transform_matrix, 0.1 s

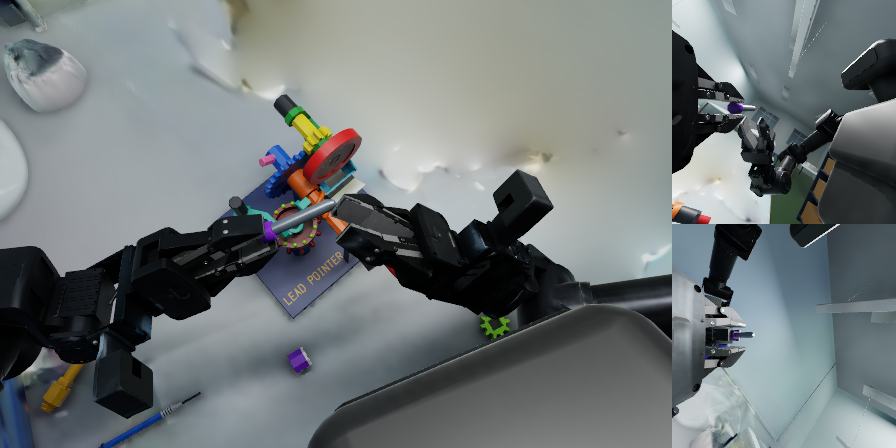R 288 -22 373, 45 70 55, 86 -17 -48, 33. L 306 70 379, -1 -96 29, -51 -24 -82, 19. Camera 164 42 907, 23 -9 -97, -36 -93 0
right matrix: 0.244 0.859 0.450 0.288 -0.690 -0.171 0.703 -0.022 0.681 -0.482 0.551 0.373; gripper: 0.033
left matrix: -0.859 -0.513 -0.014 0.306 0.159 -0.240 -0.957 0.070 0.487 -0.824 0.288 0.379; gripper: 0.019

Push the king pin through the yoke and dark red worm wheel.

right matrix: 0.285 0.796 0.533 0.289 -0.682 -0.223 0.697 -0.031 0.674 -0.562 0.479 0.364; gripper: 0.069
left matrix: -0.889 -0.449 -0.087 0.311 0.175 -0.158 -0.972 0.069 0.422 -0.880 0.219 0.375; gripper: 0.000
